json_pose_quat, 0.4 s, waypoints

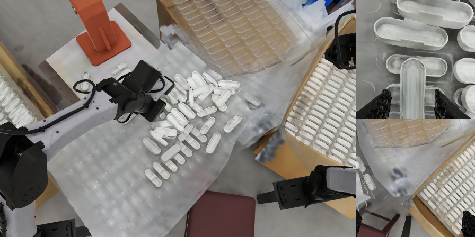R 275 -438 309, 45 2 -89, 3 -100 -1, 94. L 325 12 51, 20 -35 -92, -78 -62 6, 42. Camera -1 0 830, 33 -6 -94, -17 -99 0
{"right": {"position": [0.275, -0.438, 0.309], "rotation": [0.008, -0.973, -0.015, -0.232], "gripper": 0.094}, "left": {"position": [0.325, 0.012, 0.051], "rotation": [0.115, 0.883, -0.422, 0.169], "gripper": 0.042}}

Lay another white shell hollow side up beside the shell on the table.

{"right": {"position": [0.275, -0.438, 0.310]}, "left": {"position": [0.329, 0.007, 0.043], "rotation": [0.112, 0.882, -0.426, 0.166], "gripper": 0.037}}
